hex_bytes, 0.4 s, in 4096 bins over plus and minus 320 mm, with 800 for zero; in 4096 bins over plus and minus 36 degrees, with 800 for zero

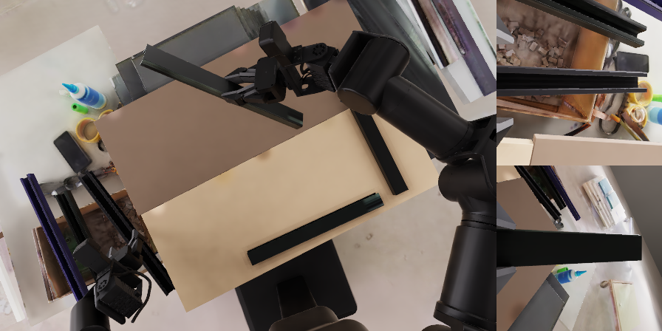R -57 685 198, -89 44 -6, 9 31 95, 37. L -369 884 -179, -31 87 39, 78 0 62, 73. Camera 919, -3 100 4, 100 3 0

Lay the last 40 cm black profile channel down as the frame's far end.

6499128E78C64D0420FFF8008008008008008004F4
